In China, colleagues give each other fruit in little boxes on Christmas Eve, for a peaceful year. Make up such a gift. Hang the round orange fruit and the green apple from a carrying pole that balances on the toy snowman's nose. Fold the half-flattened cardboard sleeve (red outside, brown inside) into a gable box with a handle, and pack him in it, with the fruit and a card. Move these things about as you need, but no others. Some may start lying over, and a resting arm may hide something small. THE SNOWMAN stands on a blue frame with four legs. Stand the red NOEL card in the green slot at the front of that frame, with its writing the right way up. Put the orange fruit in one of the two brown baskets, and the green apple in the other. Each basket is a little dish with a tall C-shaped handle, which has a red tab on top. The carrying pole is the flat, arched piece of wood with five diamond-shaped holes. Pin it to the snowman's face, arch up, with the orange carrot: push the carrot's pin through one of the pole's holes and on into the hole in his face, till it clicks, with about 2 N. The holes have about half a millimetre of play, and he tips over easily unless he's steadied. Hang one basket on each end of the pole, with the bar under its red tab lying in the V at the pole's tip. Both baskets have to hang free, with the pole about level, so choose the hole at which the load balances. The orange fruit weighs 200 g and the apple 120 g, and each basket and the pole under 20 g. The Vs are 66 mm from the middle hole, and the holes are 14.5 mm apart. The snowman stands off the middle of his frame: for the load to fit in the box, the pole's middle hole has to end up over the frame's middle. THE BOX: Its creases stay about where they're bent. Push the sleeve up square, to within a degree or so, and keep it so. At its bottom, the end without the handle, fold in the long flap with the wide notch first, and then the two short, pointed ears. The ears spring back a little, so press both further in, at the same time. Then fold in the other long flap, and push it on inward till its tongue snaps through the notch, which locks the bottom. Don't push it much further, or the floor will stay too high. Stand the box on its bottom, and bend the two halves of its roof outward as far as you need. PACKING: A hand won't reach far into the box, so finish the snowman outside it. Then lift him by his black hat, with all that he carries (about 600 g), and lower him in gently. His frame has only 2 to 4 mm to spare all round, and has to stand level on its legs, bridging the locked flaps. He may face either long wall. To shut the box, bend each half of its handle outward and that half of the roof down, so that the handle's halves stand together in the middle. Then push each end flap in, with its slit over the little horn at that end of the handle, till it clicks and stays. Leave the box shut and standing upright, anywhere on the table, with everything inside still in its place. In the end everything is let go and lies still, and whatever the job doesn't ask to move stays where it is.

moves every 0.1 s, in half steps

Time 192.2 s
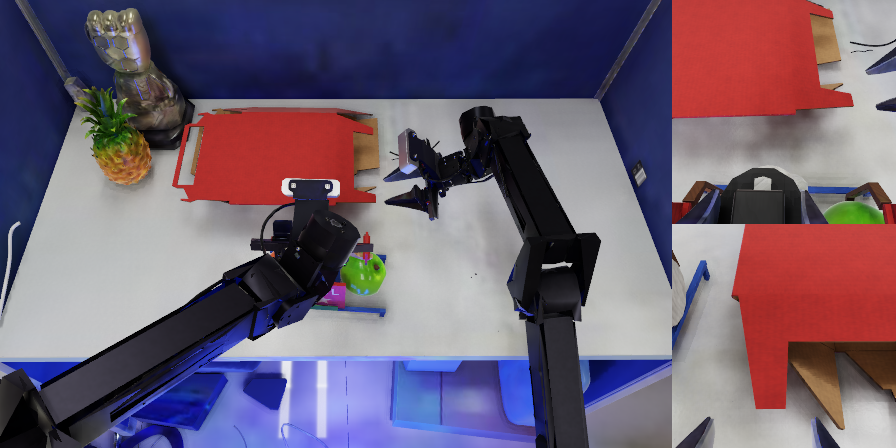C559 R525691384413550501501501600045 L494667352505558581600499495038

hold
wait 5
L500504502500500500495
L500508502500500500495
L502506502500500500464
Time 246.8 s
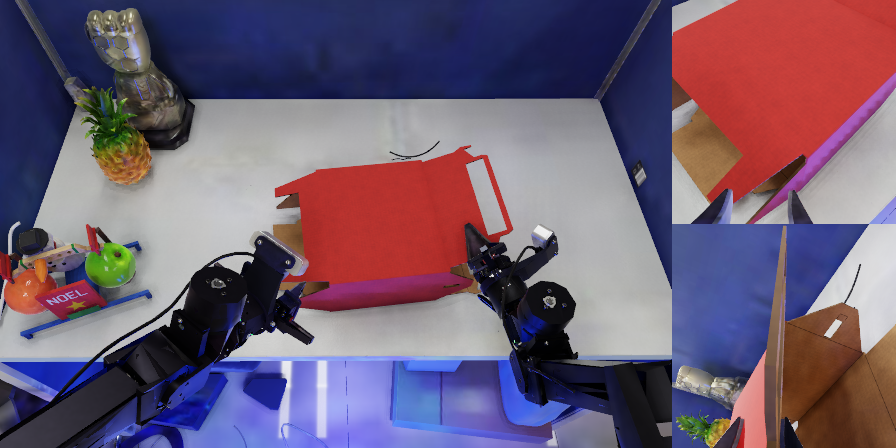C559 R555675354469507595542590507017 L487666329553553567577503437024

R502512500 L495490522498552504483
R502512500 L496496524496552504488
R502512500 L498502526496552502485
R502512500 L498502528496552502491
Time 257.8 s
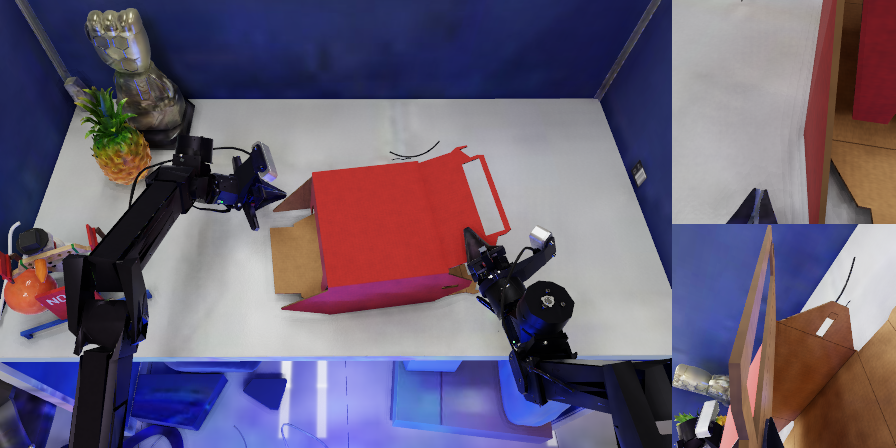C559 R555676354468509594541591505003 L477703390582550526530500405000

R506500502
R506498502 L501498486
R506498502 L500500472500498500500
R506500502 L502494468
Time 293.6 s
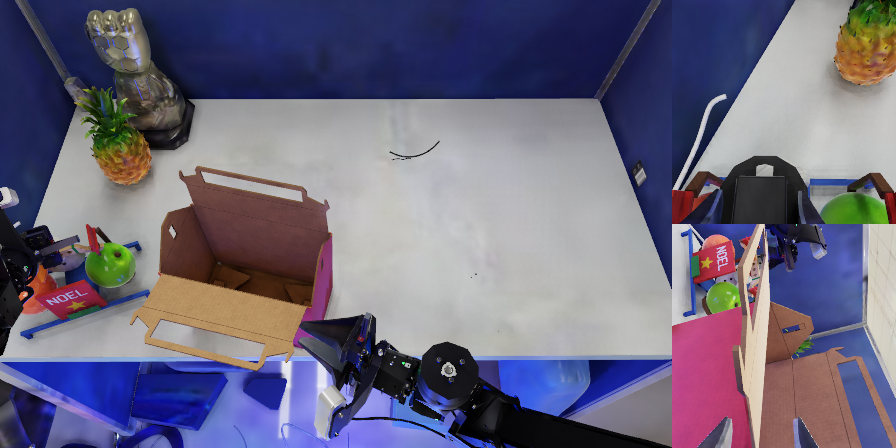C559 R492657306410505543509405529029 L385668345470559575593500538036

R542494501472502494500 L497506512
R531494514460504493500 L500502504
R522496524452504493500 L500502500500502500465
R520500525450504493500 L500502500500502500465
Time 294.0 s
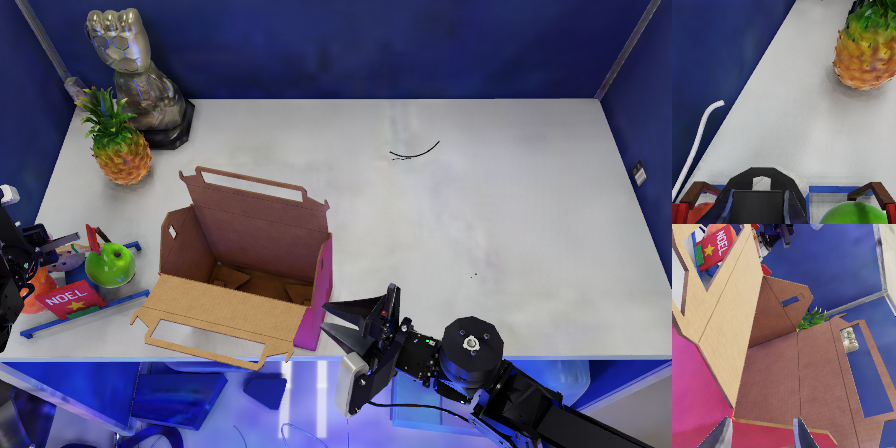C559 R499653311412516545509413548029 L384668347470559575593500537024

R518504527450504493500 L500504498498500500477
R516502529450506495500 L500504498498500500477
R514504529450506495500 L500496498498500500477
R512506529450504495500 L500488498
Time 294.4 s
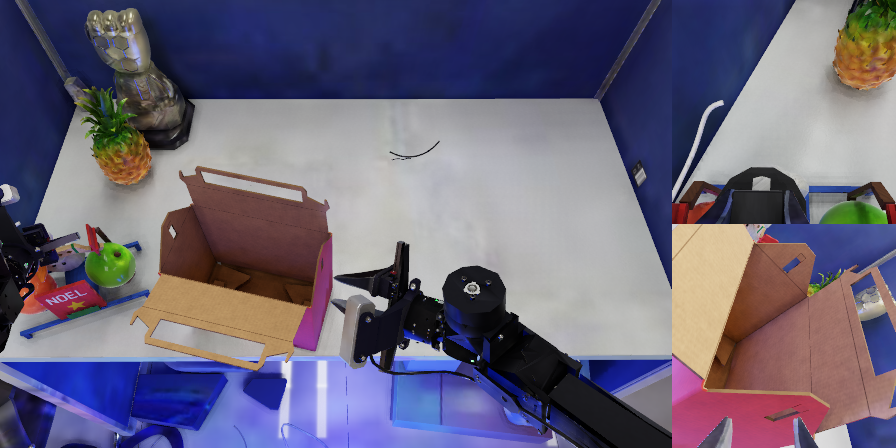C559 R502651319416531545511429570029 L384668347470559575593500537024

R512508529450504495500 L500490498
R510508529450506495500 L500490498
R510506529452506495506 L500490500
R510506529452506495506 L500490500
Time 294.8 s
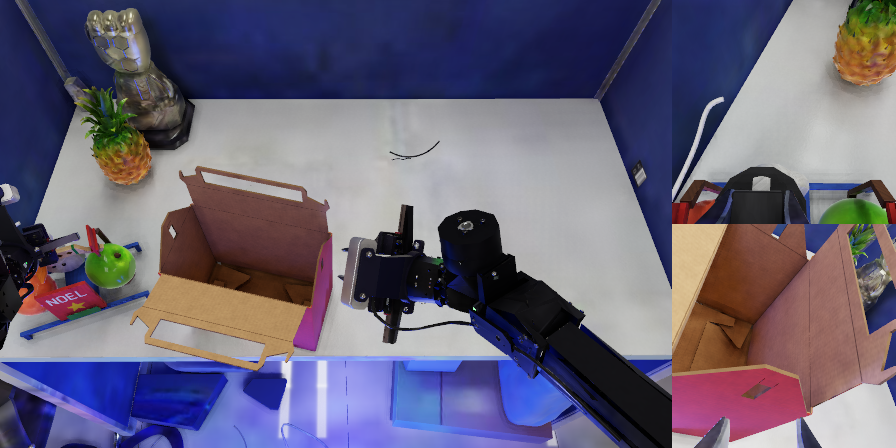C559 R504650327420543540514447584031 L385668346471560574593500537024

R508508529450504497500 L500490500
R506510528450504497500 L500490500
R506512530450506497500 L500490500
R504510526454506497500 L500492502
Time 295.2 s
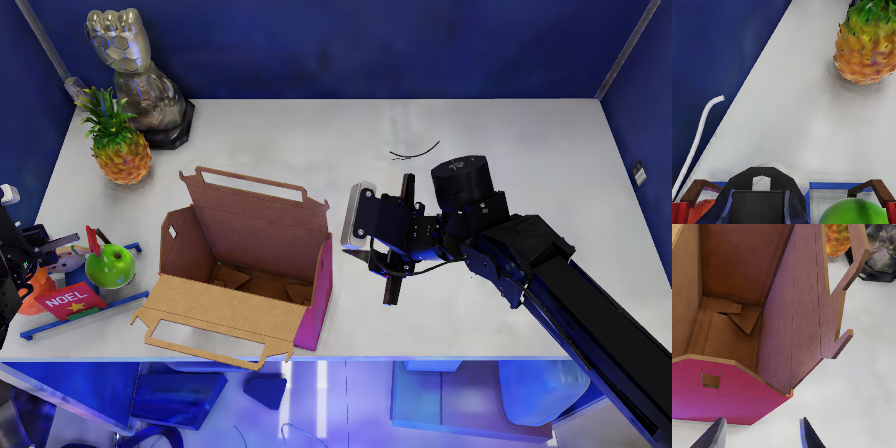C559 R506651338424557531519474595034 L385668346471561574593500537024

R501510512466502500500 L500492502
R498510504472500500500 L500492502
R496508506476500500500 L498492504
R496508506478500501500 L498492504
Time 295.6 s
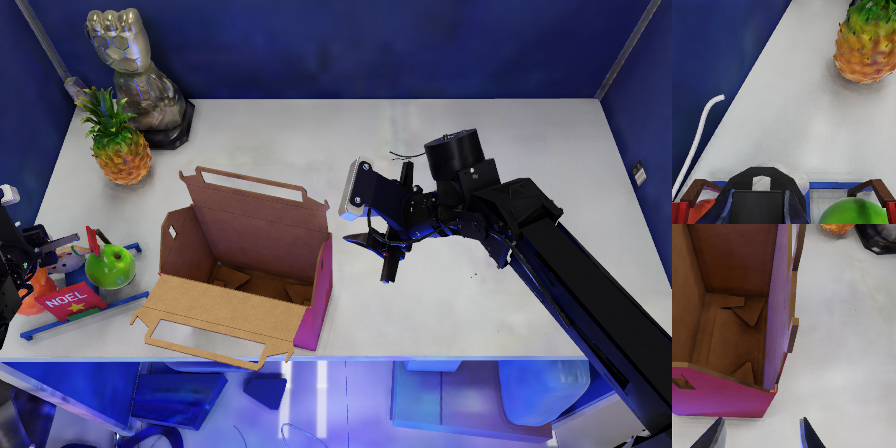C559 R507652342426562525522488597034 L385668346471561574593500537024

R496508502480500503500 L498492504
R496506500482498503500 L498492504
R494504500482498503500 L498492504
R494504496486498501500 L498492504
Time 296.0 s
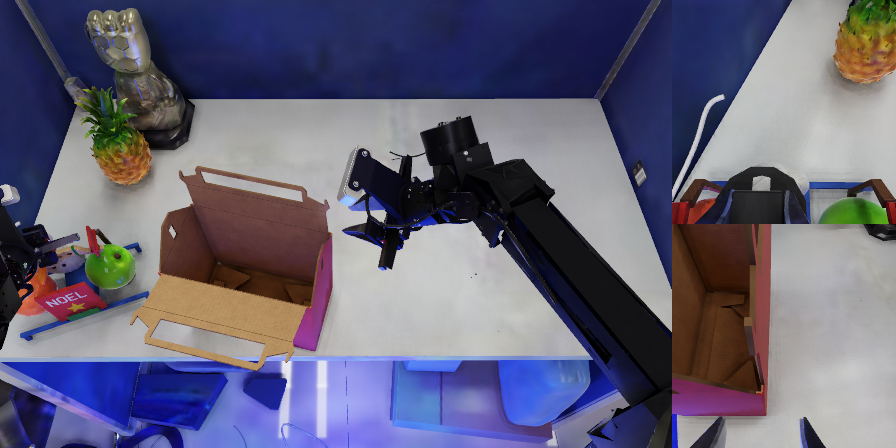C559 R507653345426564521524495597034 L385668346471561574593500537024

R495502490490498501500 L498492504
R497500488492498503500 L498492504
R497500488494498504500 L498492504
R497500488494496504500 L500494504
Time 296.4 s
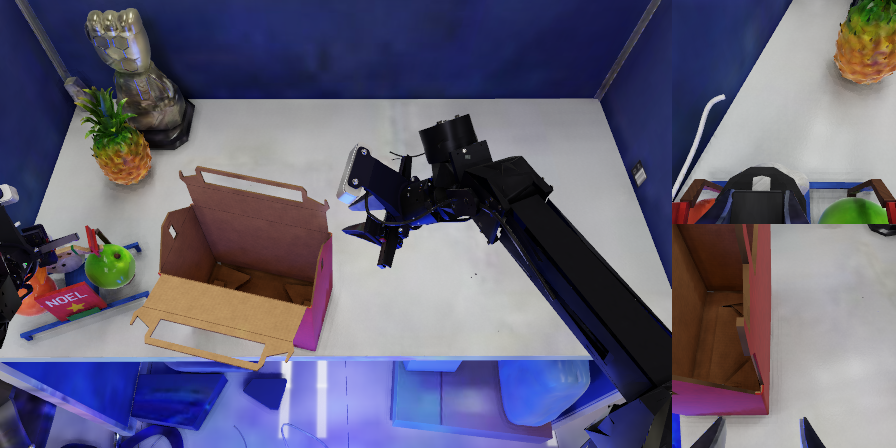C559 R507653345427565521524496597034 L385668346471561574593500537024

R497500488494496504500 L500494504
R495500488494496504500 L500494504
R495500488494496502500 L500494504
R495500488494496502500 L500494504
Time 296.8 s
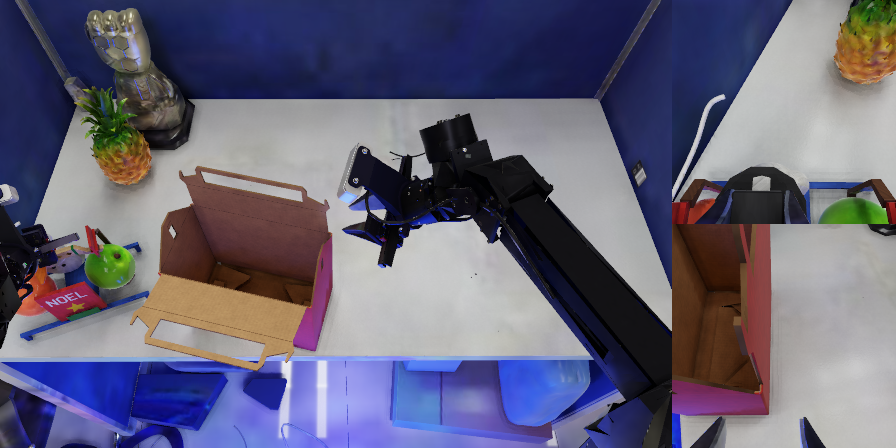C559 R507653345426565521524497597034 L385668346471561574593500537024

R497500488494496502500 L500490502
R497502488496496502500 L500484502
R497502488496496504500 L500486502
R497500488496496504500 L500490502
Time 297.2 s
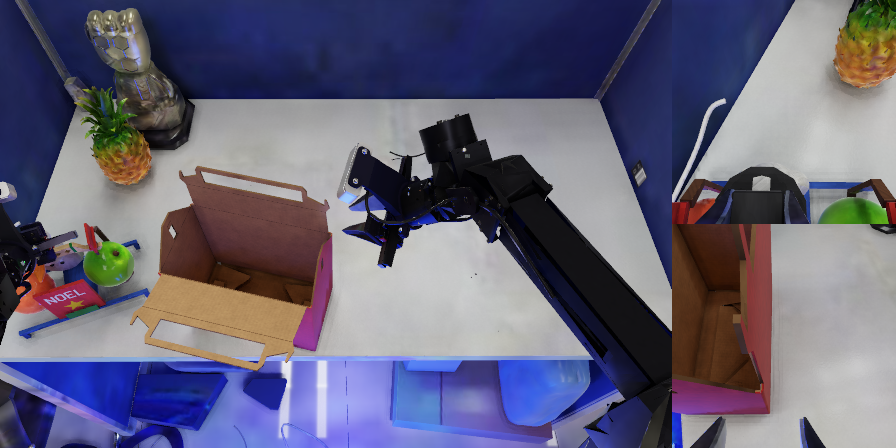C559 R507654345427565520524497597034 L384667346470560574593500537024

R495498488496496504500 L500496500
R495498488496496504500 L500496500
R495498488496496504500 L500496500
R495496488496496504500 L502496500
R495496488496496504500 L500496500
R495498488496496504500 L500496500
R495498488 L500496500
R495498488496496504500 L500496500
R495496488 L500496500
R495498488496496504500 L500496500
R497498490
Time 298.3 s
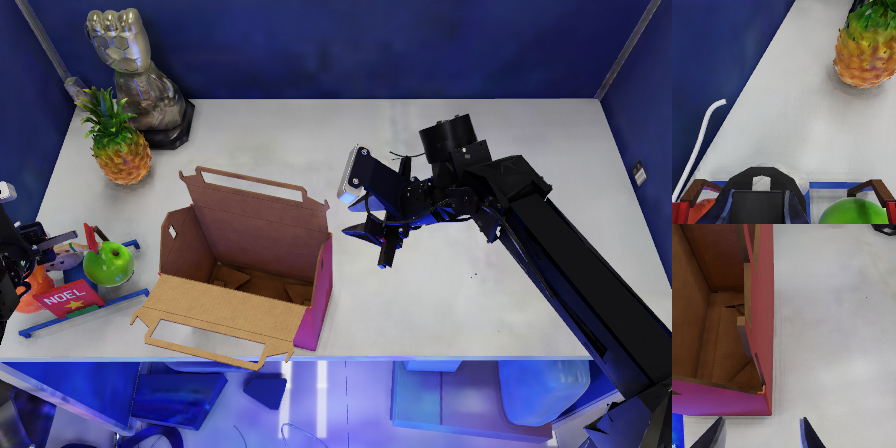C559 R506654345426564519524498597034 L384666346470560574593500537024

R497498490
R499498490
R499498492
R497500490
R497498490
R499498492
R499498492
R497498490
R497498490
R476498494 L502488500
R454498499 L502476500
R446500502 L500470500
R454500505 L502470500
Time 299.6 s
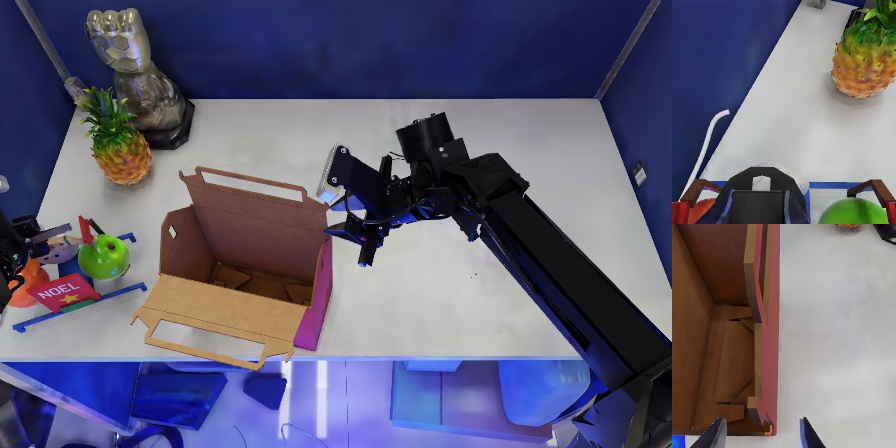C559 R499653345425564518523499597034 L384661347470559575593500537024

R459498507 L506458496
R462498505 L510442495
R478502503 L508456495
R492502499498502500465 L512458495498502500490
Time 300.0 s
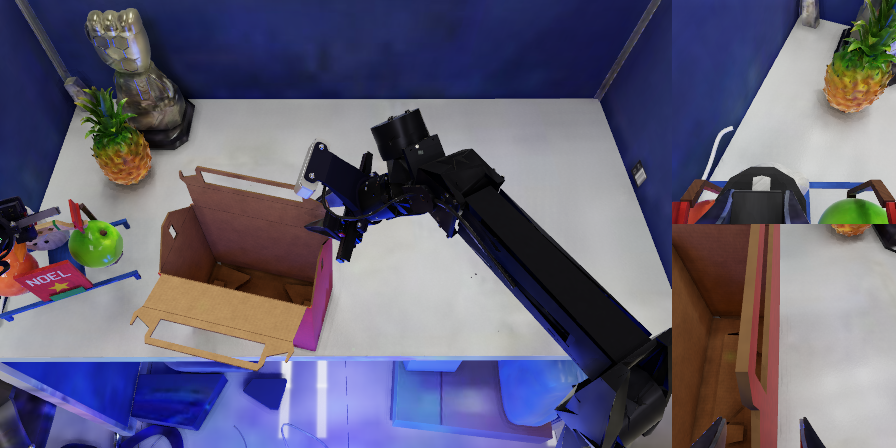C559 R493653347425564518523499597027 L385650346470558576593500537024

R498500498498502500465 L517454491496504498490
R498500498498502500480 L515460493
L518454493498504500490
R498500496 L525448492496506498490
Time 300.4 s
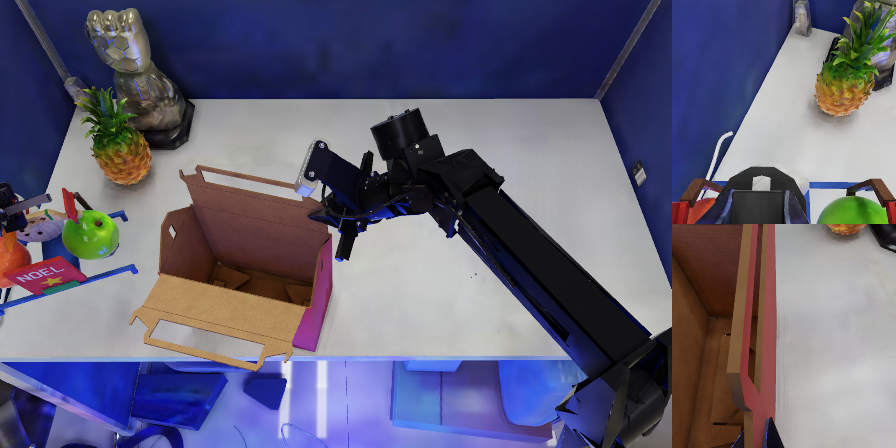C559 R493653347426564519524499597003 L388641345472558576594500535024

R498500496 L520458493496504500490
R500500498488498503498 L524462494496506498490
R500502502480498505498 L529462492492506497490
R500502498480498507498 L522466494494506498490
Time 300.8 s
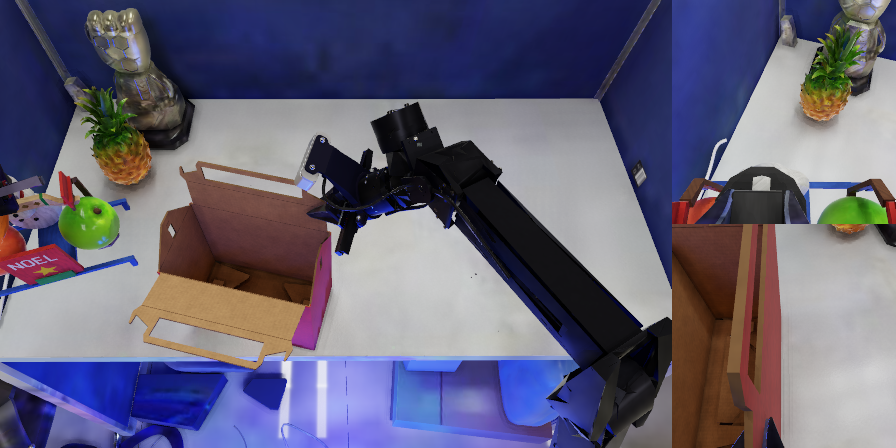C559 R493653348425564516524503597003 L392629344475558577595500531024

R500502494478498506498 L524462494496506500490
R500502496474498506498 L531462492494506500490
R498502494476498506498 L526470494494506500490
R498500494476498506498 L529466492496506498490
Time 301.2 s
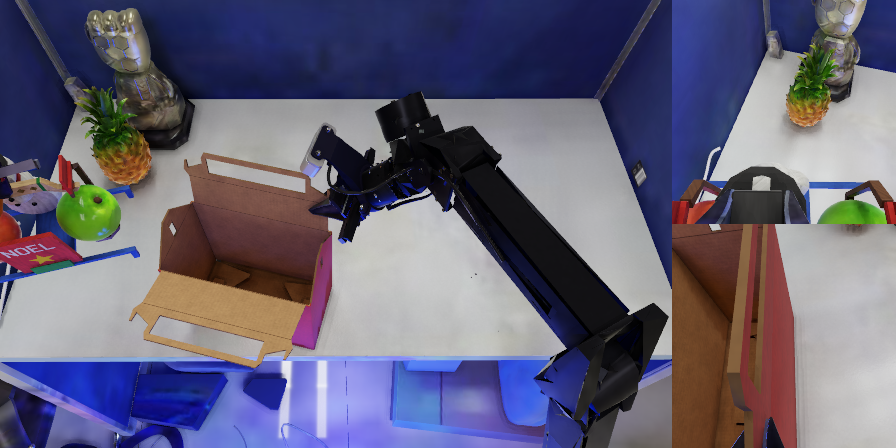C559 R494654350423563509524516596003 L398617343478557579596500527024

R500502496474498506498 L533464492494506498490
R499502492476496506498 L528472494494506498490
R499500488484496505524 L531470492494506500490
R499500488492498501524 L537468492492508499490
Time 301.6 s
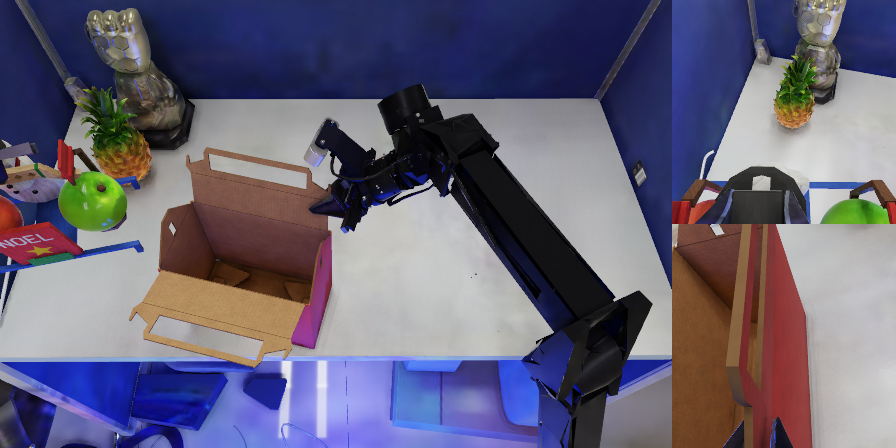C559 R494654351421562503524526594016 L404607341482557580598500522024

R499500490494498502516 L530478494492506499490
R517498485 L535480490492506497490
R537500480 L545478489490508497490
R535496482 L537488492492508499490
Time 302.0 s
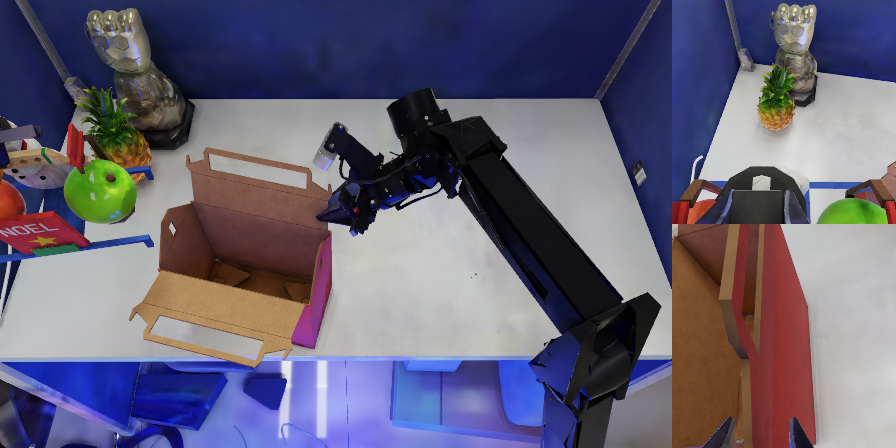C559 R498655350422562502525528593025 L412597339487556582599499516024

R535492482 L543496487496508500490
R540494477 L553498486500510500490
R532494476 L545496493502510498490
R528490474502496500500 L547486493508510499490
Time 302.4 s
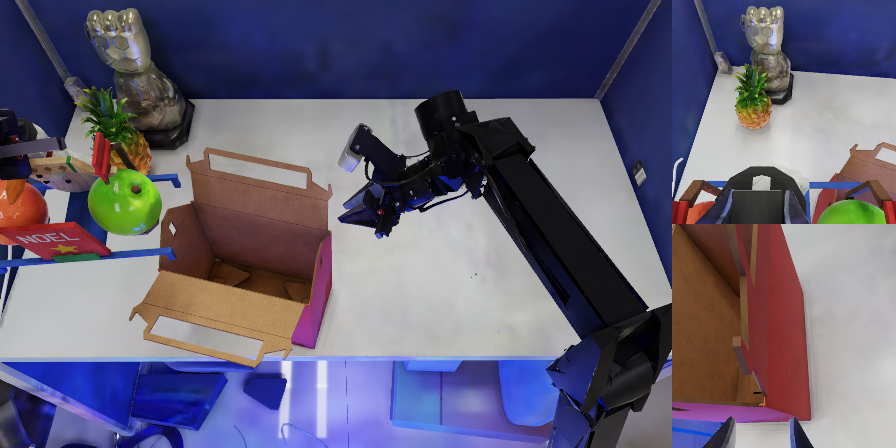C559 R505655348422562503525527593025 L421594335493555584600499509024

R524490466506496498500 L556480496510510499490
R520490469506498500500 L548484499508510499490
R510490465516498495500 L548488499506508498490
R501490456527500492500 L559492494504510498490
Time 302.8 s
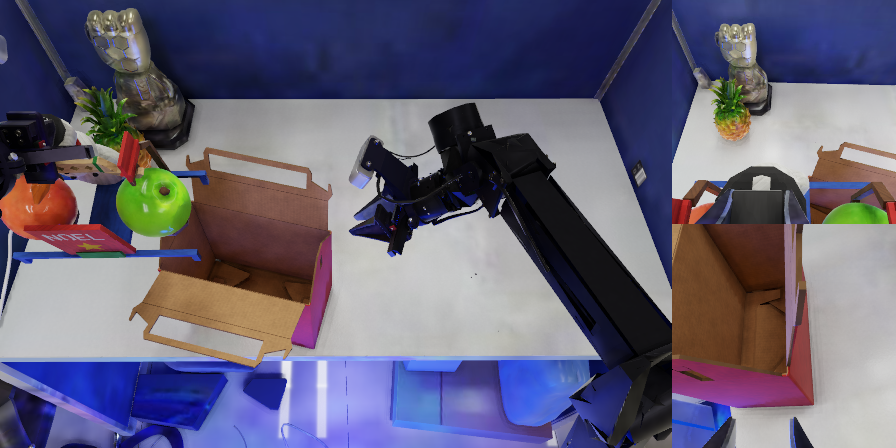C559 R509654342423564507525519595025 L432591332501550587600498500024

R497486460524498494500 L552494496502510498490
R492488463526500494500 L553496494502510498490
R495498462529502492500 L561504494500510500490
R492494467524500494500 L554510498498508500490
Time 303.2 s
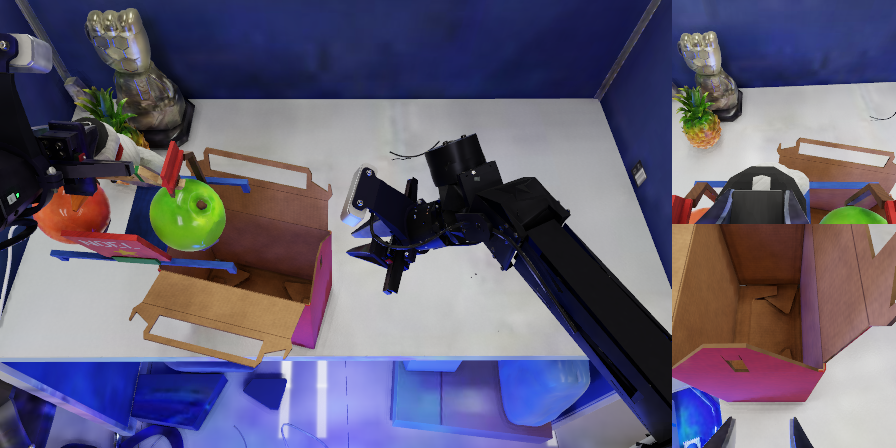C559 R507652334427565518524500597025 L444589329511548587599496490024

R492492471524502494500 L552512498498508500490
R492500463527502490500 L560514496496508500490
R492498467522502494500 L552512500496508500490
R492498471526502494500 L548532499490506505490
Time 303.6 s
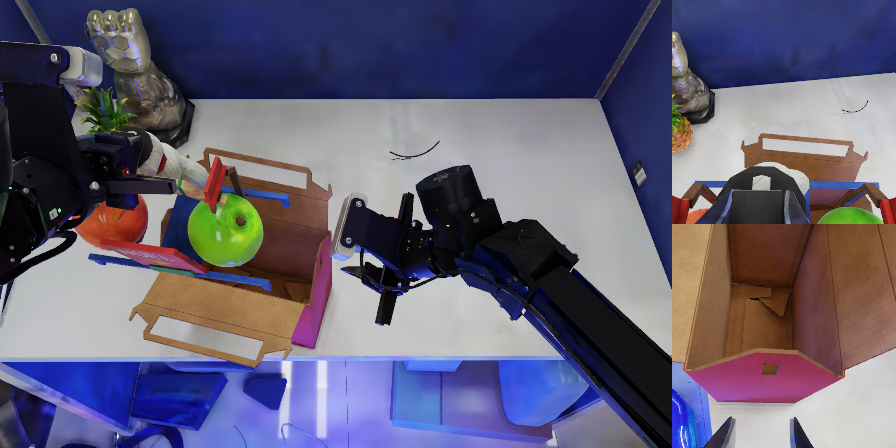C559 R506651328429565528524485596025 L453589326518547586598495482024

R490502463531504490500 L551552493481508511490
R492498471522502494500 L540546497483506511490
R492496475524502494500 L530558502485502511490
R490504467531504490500 L524572506487500511490
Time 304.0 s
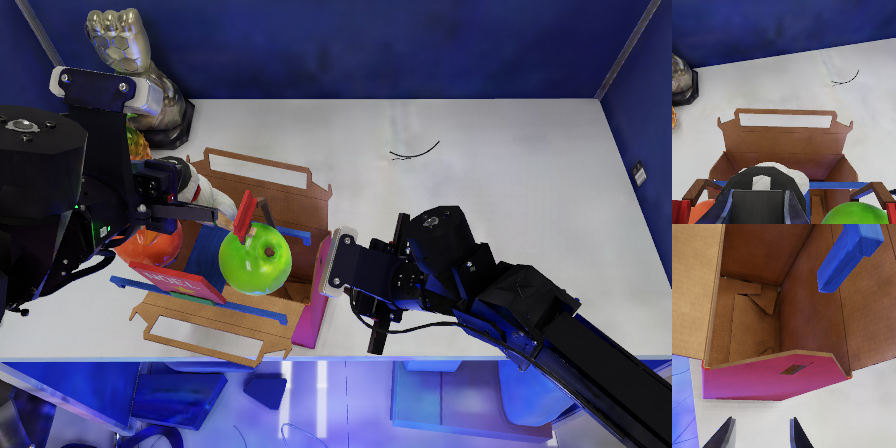C559 R504651321434563541524465591025 L462598324520557580597498476024

R492500471523502492500 L518552507491498507490
R492498475527504492500 L507520511
R488502467533504490500 L499502512
R485502457539502489500 L497506510
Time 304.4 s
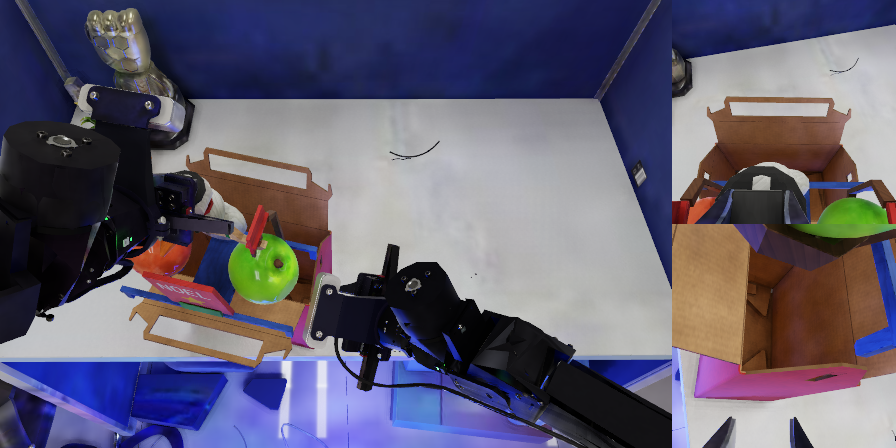C559 R502652314437559551522450584025 L463601324521558578597498476024

R487500461541504489500 L499510508
R486502463541504489500 L499510508
R486502465541504489500 L497512508
R484502465541506489500 L497514510500496506490
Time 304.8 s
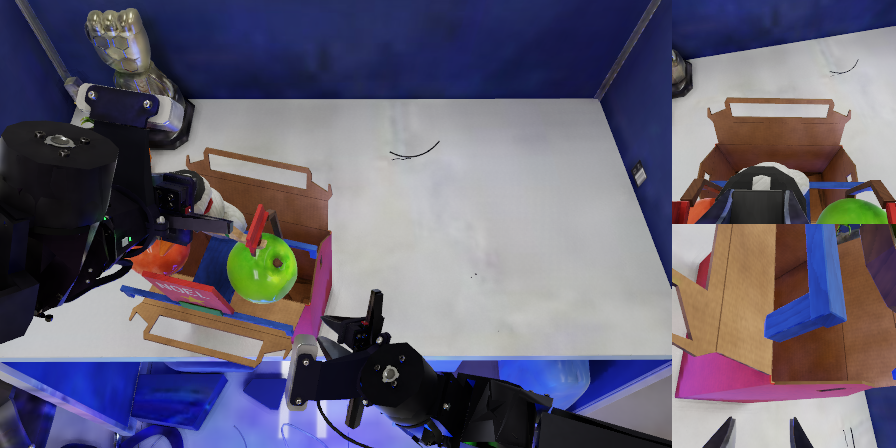C559 R498653305442547566516427566025 L463601324521558579597498476024

R484502465541506489500 L499514510500496506490
R484502469539506489500 L499510508
R486504475535506490500 L497508508
R489502481529504492500 L497510508
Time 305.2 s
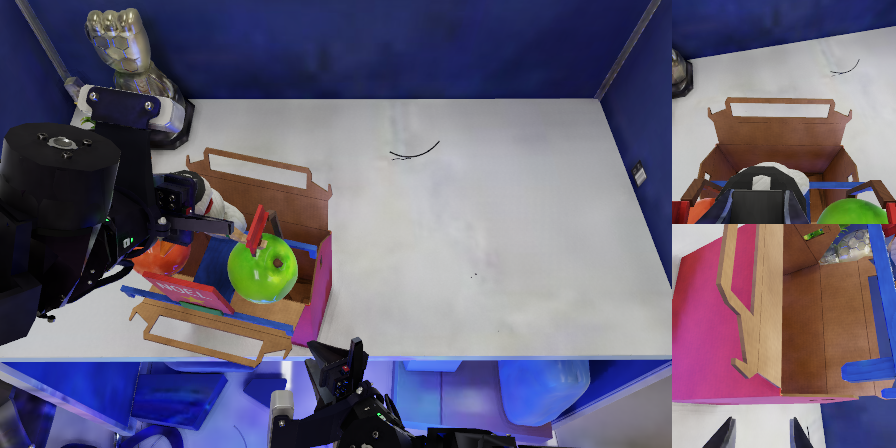C559 R494655298446535576511413548025 L463601324520558579597498476024

R491502485522504494500 L499510508
R491504489518504495500 L499510508
R493506491514502495500 L499510508
R493504491512502497500 L497510508
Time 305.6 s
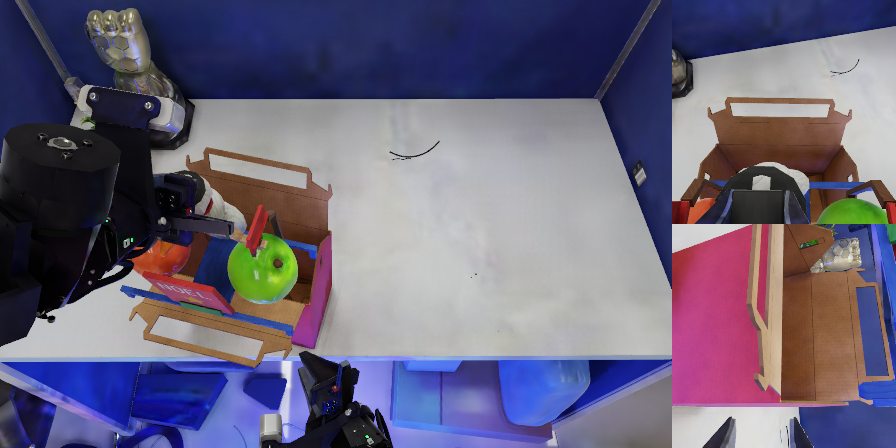C559 R492656296447529580509408539025 L463601324520558579597498476024

R493504491512502497500 L497510508
R493506491512502497500 L499510508
R496506494512502497500 L499510508
R498502498508502497500 L497510508
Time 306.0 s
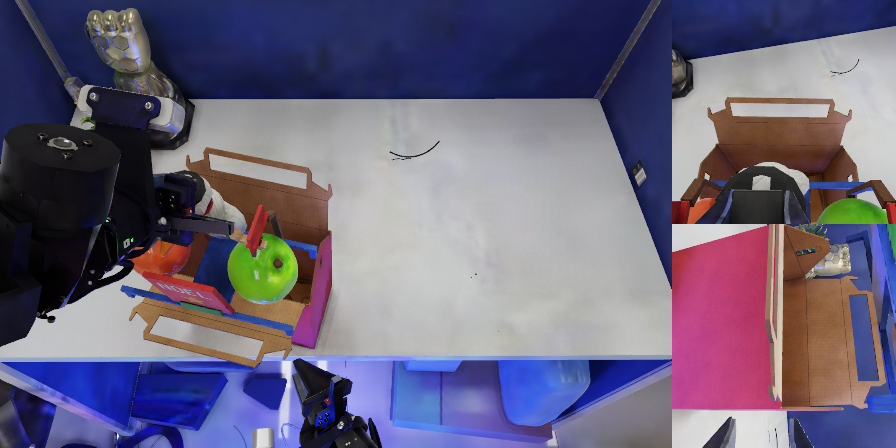C559 R490657294448523582507405532025 L463601324520558579597498476024

L497510508
L499510508
L499510508
L497510508
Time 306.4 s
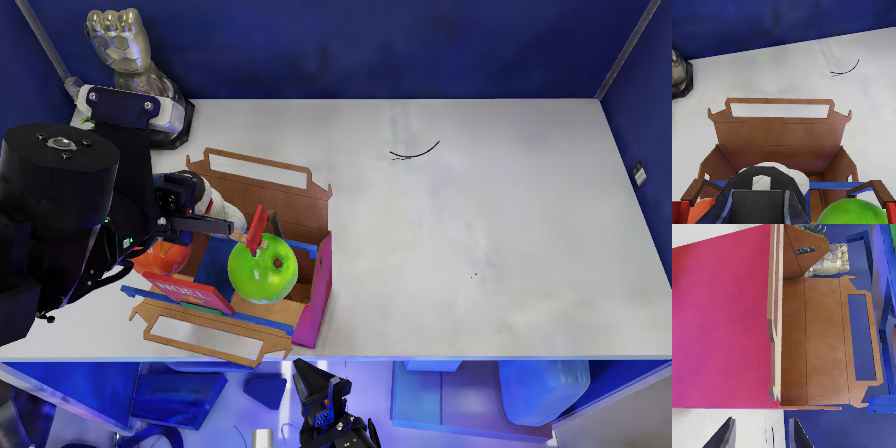C559 R490657294448523582507405531025 L463601324521558579597498476024

L497512510
L499512510
L499512508
L499512508
L499512508
L499512508
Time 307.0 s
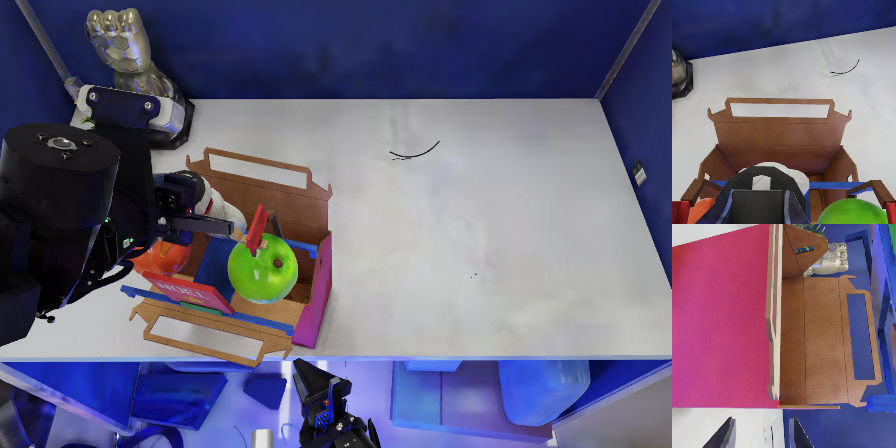C559 R490657294448523583507405530025 L463601324520558579597499476024

L499512508
L499508508
L499508508
L500508506
L502508506
L502508506
L500508506
L500508506
L499508508
L499508508
L502508506
L503510522498500504490
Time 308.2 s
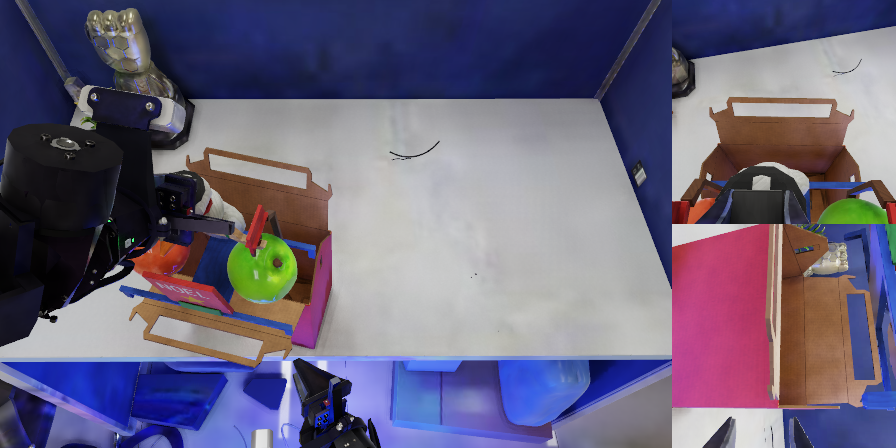C559 R490657294448523583507405530025 L463602324520558579597499477024

L503512540
L507514549496500504490
L509512547
L508520537
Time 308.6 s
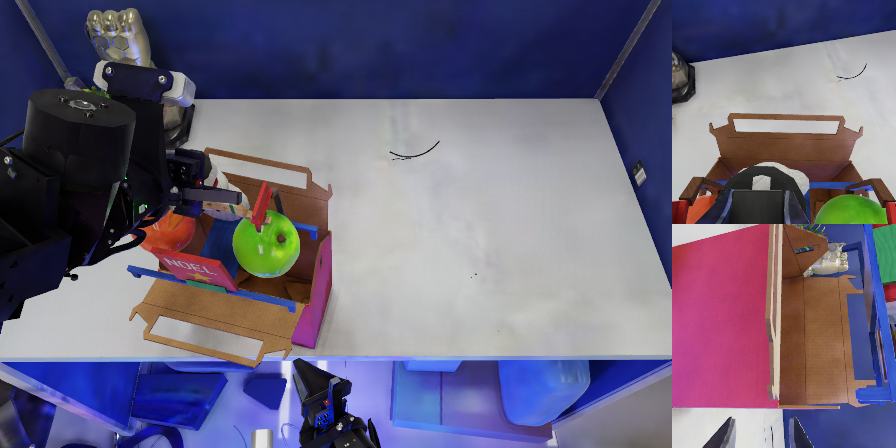C559 R490657294448523583507405530025 L464603332519559579597499477024

L508526531
L510530529
L510526527
L508524527
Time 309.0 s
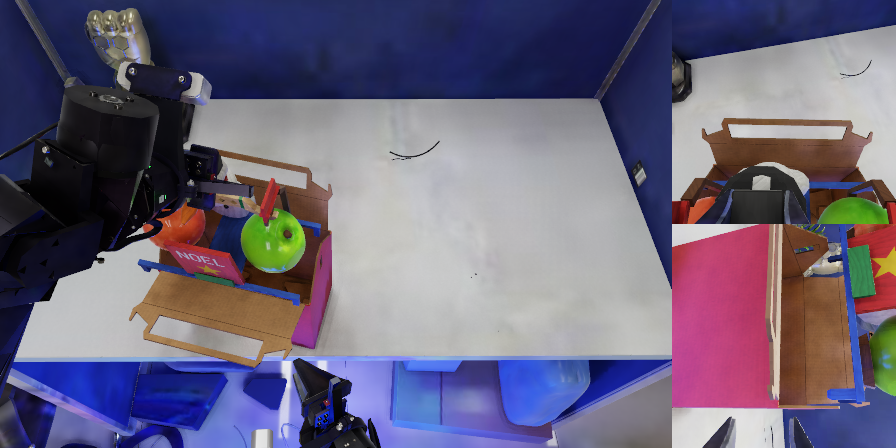C559 R490657294448523583507405530025 L465608337519560578597500477024

L508524525
L505514516
L505514514
L505516516
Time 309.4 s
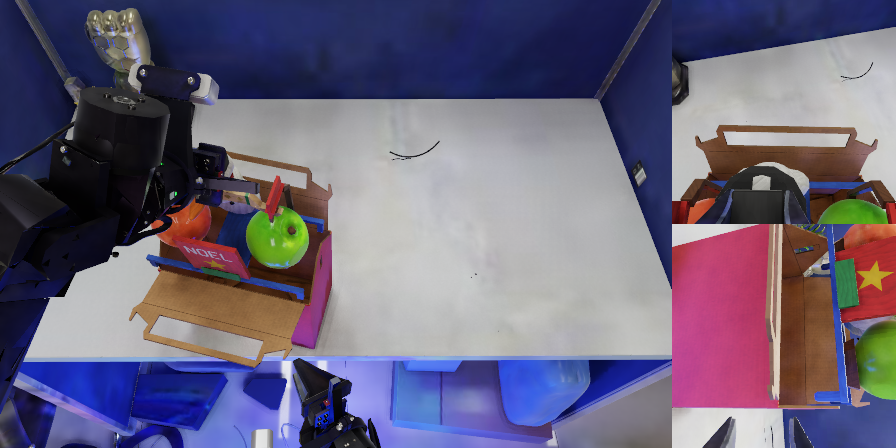C559 R490657294448523583507405530025 L466611340519560578597499477024

L505518516
L503510510
L503510510
L503514512
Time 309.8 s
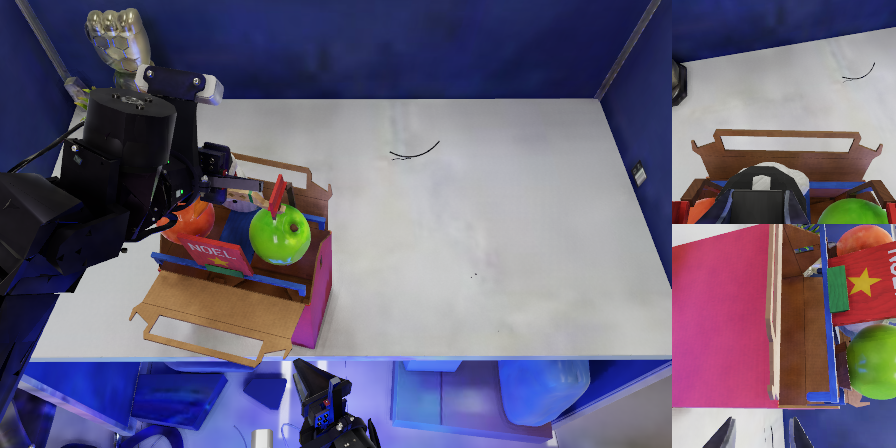C559 R490657294448523583507405530025 L466613342519560578597499477024

L505516512
L505514512
L503510510
L502508506
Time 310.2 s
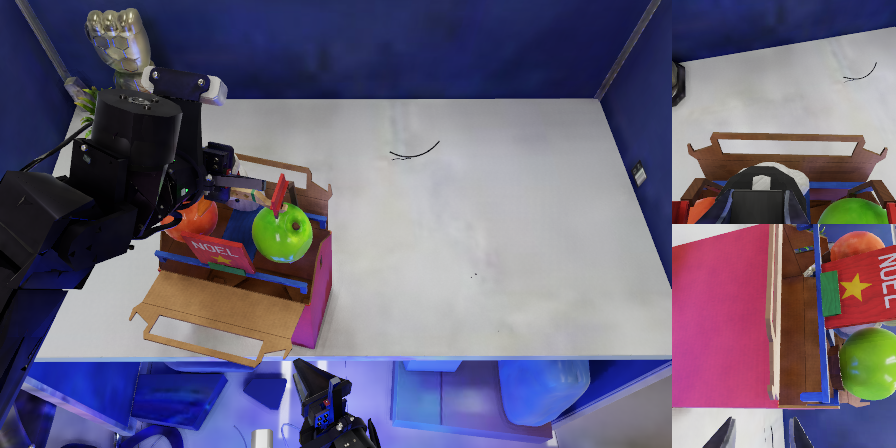C559 R490657294448523583507405530025 L467615344519560578597499477024

L502506504
L502506502
L502504502
L502504502
L502504500
L502504502
L502504502
L502504500
L502504502
L502504502
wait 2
L502508500
L502514500
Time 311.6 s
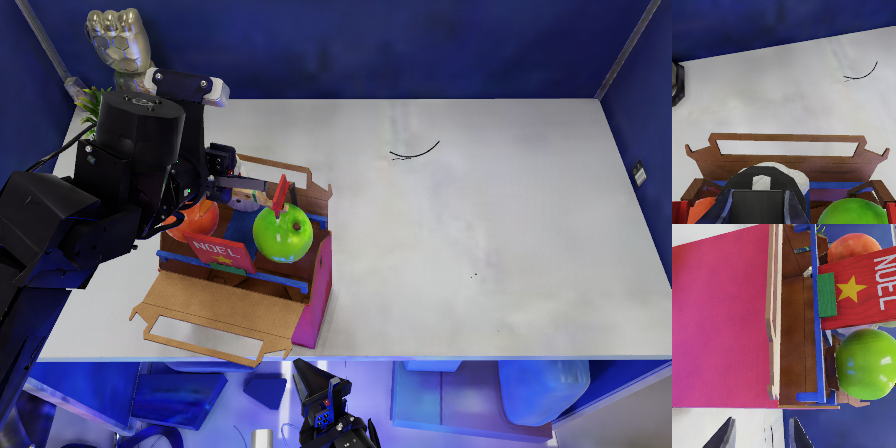C559 R490657294448523583507405530025 L467617344519560578597500477024

L500518500
L500514500
L500512500
L500510500
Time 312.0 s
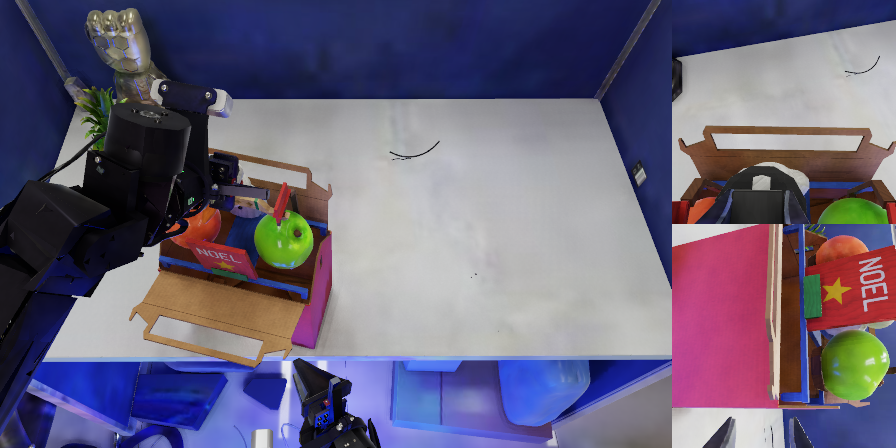C559 R490657294448523583507405530025 L467620344519561577597500477024

L500512500
L500512500
L500514500
L500512500
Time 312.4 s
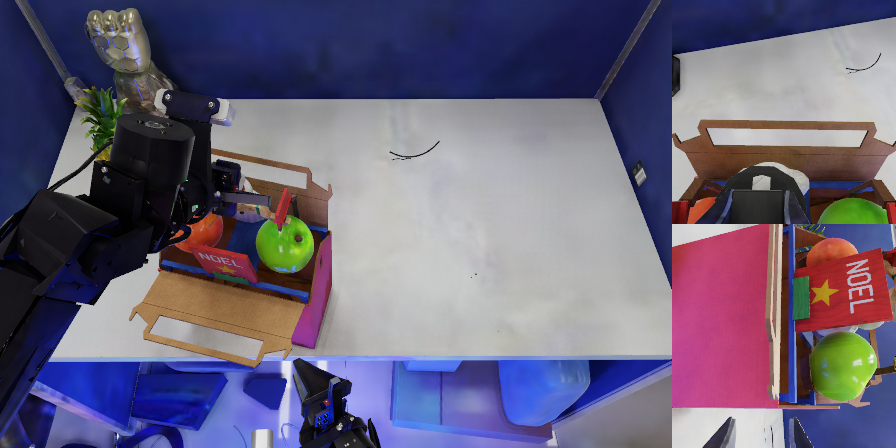C559 R490657294448523583507405530025 L467623344519561577597500477024

L500512500
L498512500
L498506500
L500506500
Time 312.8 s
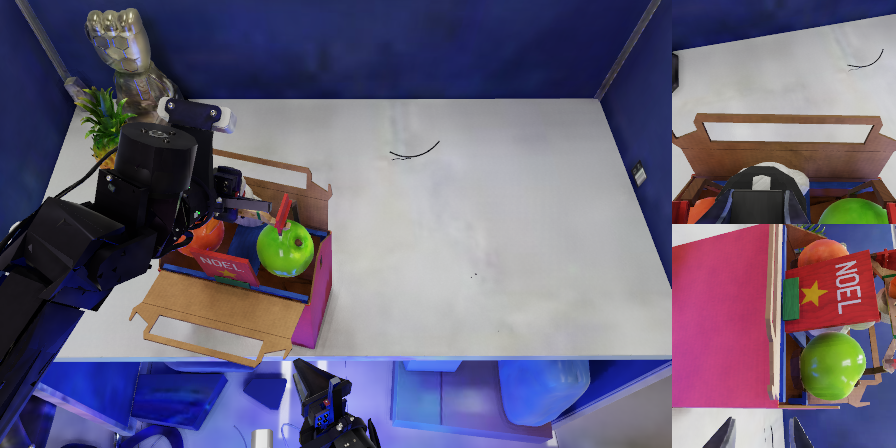C559 R490657294448523583507405530025 L467626344519561577597500477024

L500508500
L500506500
hold
hold
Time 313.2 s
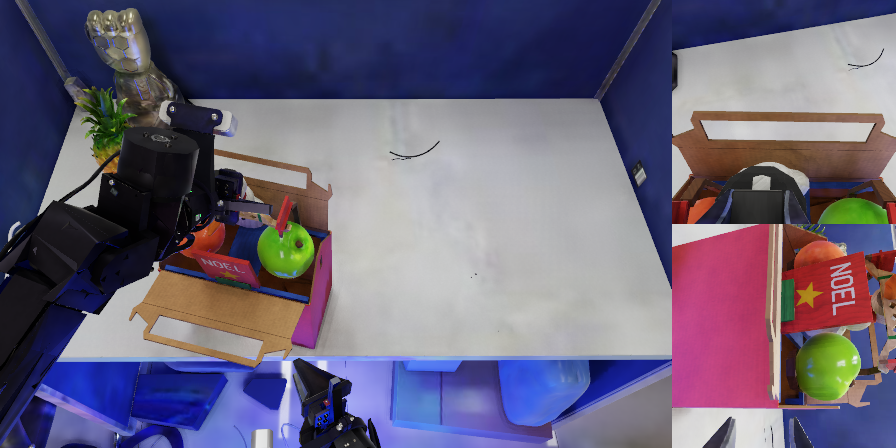C559 R490657294448523583507405530025 L467627344519561577597500477024

hold
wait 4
L500518500
L500534500
L500542500
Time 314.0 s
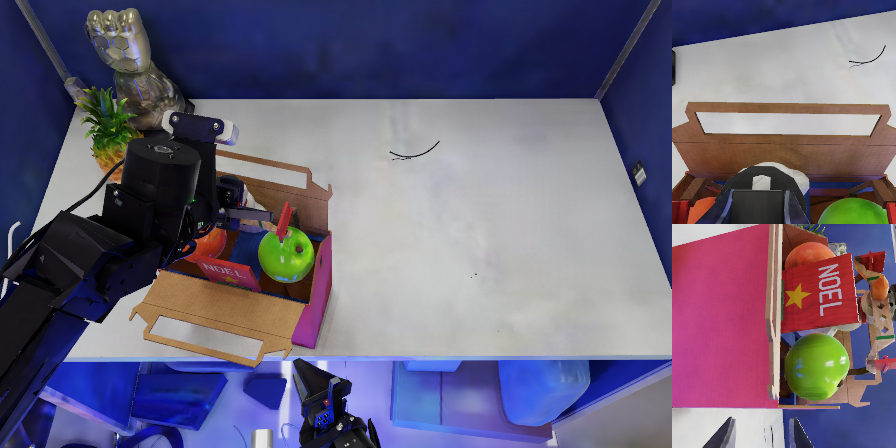C559 R490657294448523583507405530025 L467631344519561577597500477024

L500540502
L500536502
L502536502
L502536502
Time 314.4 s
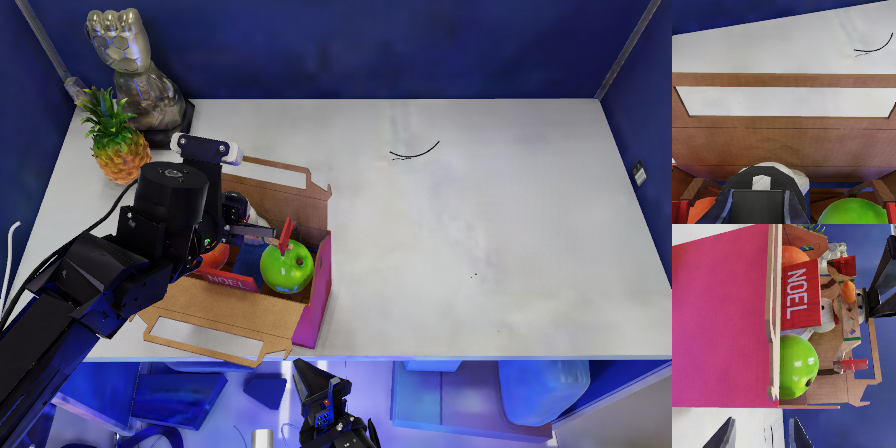C559 R490657294448523583507405530025 L467639344518561577597500477024

L502536502
L502538502
L502538502
L502538504
